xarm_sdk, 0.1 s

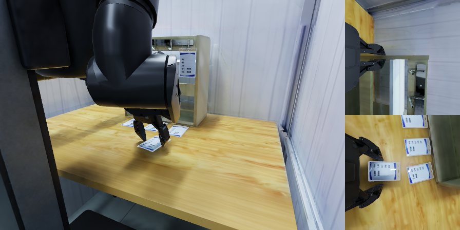R 188 -125 2, 26 -4 -97, -16 -99 0, 83. L 434 179 238, 99 -1 -12, -2 -100 0, 13. Camera -373 -448 329, 87 39 -31, 41 -91 0
right.set_servo_cartesian([188.0, -124.5, 1.7, -179.9, -15.2, -9.5])
right.set_gripper_position(768)
left.set_servo_cartesian([434.1, 178.7, 238.3, -179.6, -83.4, -1.2])
left.set_gripper_position(122)

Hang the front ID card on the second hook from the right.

right.set_servo_cartesian([187.1, -123.3, -1.1, -180.0, -14.8, -9.2])
right.set_gripper_position(726)
left.set_servo_cartesian([433.8, 178.7, 238.3, -180.1, -83.4, -0.7])
left.set_gripper_position(0)
